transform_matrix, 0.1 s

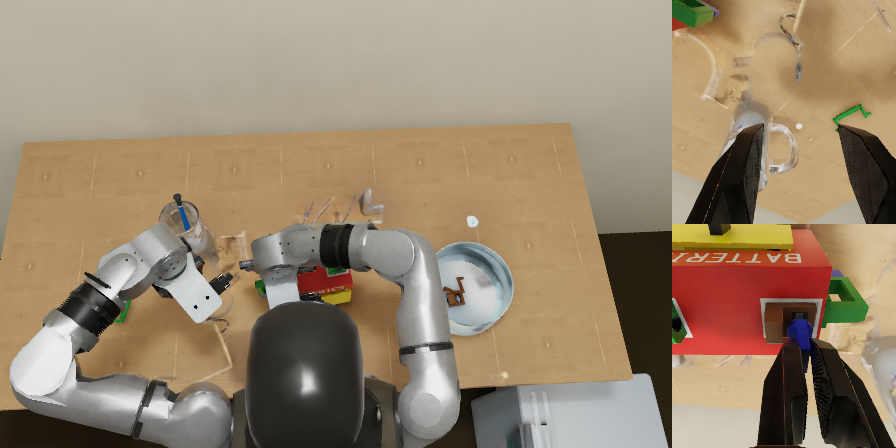R 257 57 135, 17 3 -99, -18 98 0, 6. L 221 204 203, 6 6 -100, -65 76 1, 43. Camera -42 -15 1046, 39 -3 -92, -4 -100 1
right matrix: -0.970 -0.178 0.165 0.257 -0.176 0.984 0.031 0.057 -0.168 0.001 -0.986 0.135; gripper: 0.006
left matrix: -0.759 -0.649 0.056 0.221 -0.646 0.761 0.058 0.204 -0.080 0.008 -0.997 0.203; gripper: 0.043

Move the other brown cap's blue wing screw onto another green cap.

right matrix: -0.972 -0.174 0.156 0.259 -0.172 0.985 0.027 0.058 -0.158 0.000 -0.987 0.142; gripper: 0.000
left matrix: -0.759 -0.648 0.056 0.221 -0.646 0.761 0.059 0.204 -0.081 0.008 -0.997 0.203; gripper: 0.044
